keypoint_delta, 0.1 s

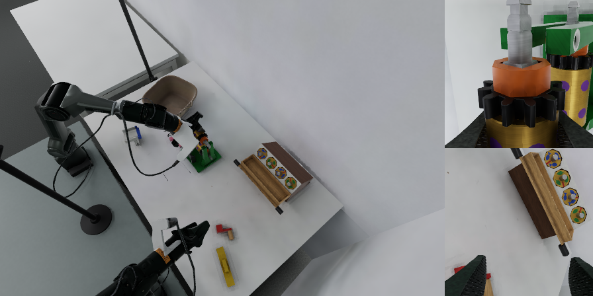R -74 752 169, 62 39 68, 62 -77 -12, 61. L -94 755 503, 47 82 31, -65 56 -51, 40. Camera 902, -1 86 50, 100 1 0

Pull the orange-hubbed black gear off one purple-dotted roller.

R494484522496483515453468547 L490475493527484511507490497
